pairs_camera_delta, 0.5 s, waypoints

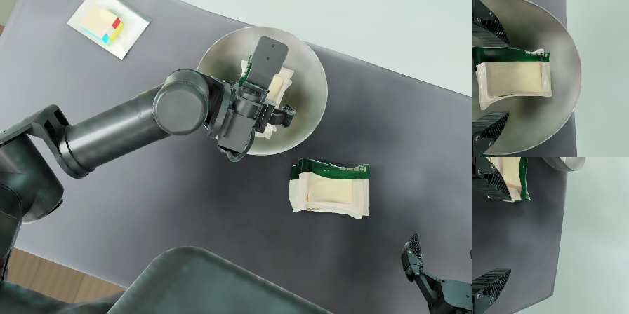R 389 152 749, 16 -68 72, 98 19 -4, 105. L 49 -122 828, 19 -28 94, 91 41 -6, 100. Camera 947, 0 -16 -99

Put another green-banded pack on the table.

R: position x=+0 y=+0 z=+0 rotation rx=+0.0 ry=-0.1 rz=+0.0 | L: position x=+4 y=-14 z=+40 rotation rx=+0.3 ry=-0.8 rz=-6.9 grip=-8
